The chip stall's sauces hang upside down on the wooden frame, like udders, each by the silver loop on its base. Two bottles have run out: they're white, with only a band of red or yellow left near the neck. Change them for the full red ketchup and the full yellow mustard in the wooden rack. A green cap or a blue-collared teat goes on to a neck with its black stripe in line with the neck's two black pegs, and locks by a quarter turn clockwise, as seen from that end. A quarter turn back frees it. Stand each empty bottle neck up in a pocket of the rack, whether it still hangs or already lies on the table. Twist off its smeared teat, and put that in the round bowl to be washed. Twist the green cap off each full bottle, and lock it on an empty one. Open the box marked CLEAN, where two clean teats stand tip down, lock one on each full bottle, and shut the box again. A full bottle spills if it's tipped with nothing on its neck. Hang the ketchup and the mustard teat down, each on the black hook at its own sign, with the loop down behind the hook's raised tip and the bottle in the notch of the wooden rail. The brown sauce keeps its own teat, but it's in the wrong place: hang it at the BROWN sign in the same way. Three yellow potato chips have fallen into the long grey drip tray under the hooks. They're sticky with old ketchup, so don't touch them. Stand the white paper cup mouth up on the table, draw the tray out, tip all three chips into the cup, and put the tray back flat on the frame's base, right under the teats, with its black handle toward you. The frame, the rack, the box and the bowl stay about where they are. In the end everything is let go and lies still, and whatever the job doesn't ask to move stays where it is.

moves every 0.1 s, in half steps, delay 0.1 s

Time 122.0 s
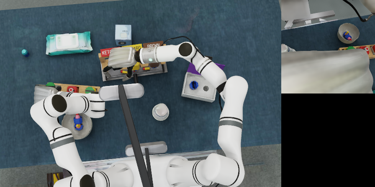C579 R483832326476570433404494528047e581775299 L409856321504583556400500506035e434764287

R548516504505522490500 L500512500
R548516504505520490500 L502512498
R560518501503526490500 L500514498
R558518505503522490500 L500514500
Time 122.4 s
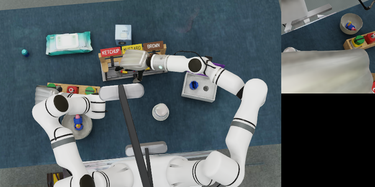C579 R494835326470574439410500544047e594767295 L409859321503583556400500506035e435767287

R556518505503522490500 L500514500
R562520502505524490500 L500514500
R566522502505524490500 L500514498
R566520502503524490500 L500508498498510500490
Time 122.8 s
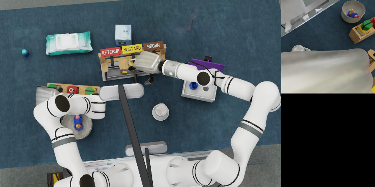C579 R505839326465577446419504558047e600759291 L409861322503583556400500505035e435768287

R568522502503524490500 L502504498498522500490
R574524503503526490500 L502504498500526498490
R546514502503516494500 L502504500500514498490
R544516502502514496500 L502504498498514498490
